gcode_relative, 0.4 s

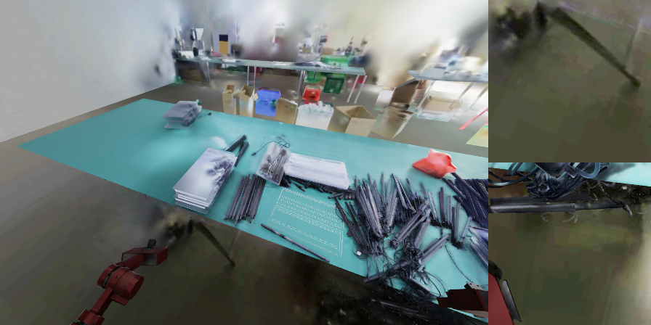R 330 -623 136, 19 -5 -98, -24 -97 0, 74. L 550 395 -26, 61 -1 -79, 1 -100 2, 74. Base. Head 0 40. Camera 222 -1 767, 77 1 -64, 1 -100 0

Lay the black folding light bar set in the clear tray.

M100 (base) 19.9 0.4 1.4
